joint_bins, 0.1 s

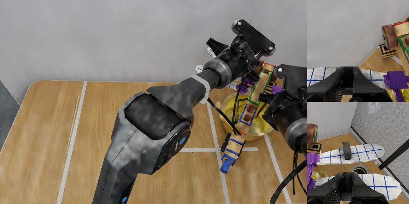R joints -13 77 -42 -71 33 69, 314 -332 181, 55 -61 -57, -55 -78 31, 12. L joints -45 117 -103 34 36 -16, 468 -186 178, 69 -27 -67, -59 -75 -31, 11. Camera -51 43 661, 60 0 -80, 0 -100 0

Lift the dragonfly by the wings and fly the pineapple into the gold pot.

125 127 130 127 124 130 0 129 128 128 124 127 129 0
